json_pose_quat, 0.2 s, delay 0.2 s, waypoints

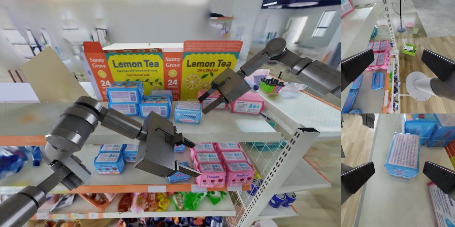R 578 -143 436, 0 69 -72, 100 -1 0, 94. L 337 -68 384, 5 -79 -61, -100 0 -8, 93. Base. Head 0 33. Camera 55 0 733, 84 0 -55, 0 -100 0
{"right": {"position": [0.578, -0.143, 0.436], "rotation": [0.265, -0.660, -0.652, -0.265], "gripper": 0.094}, "left": {"position": [0.337, -0.068, 0.384], "rotation": [0.286, 0.622, -0.645, 0.340], "gripper": 0.093}, "base": [0.000, 0.000, 0.000], "head": [0.000, 0.576]}

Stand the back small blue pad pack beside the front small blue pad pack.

{"right": {"position": [0.575, -0.134, 0.437], "rotation": [0.265, -0.674, -0.636, -0.269]}, "left": {"position": [0.337, -0.068, 0.382], "rotation": [0.287, 0.622, -0.644, 0.341]}, "head": [0.000, 0.569]}
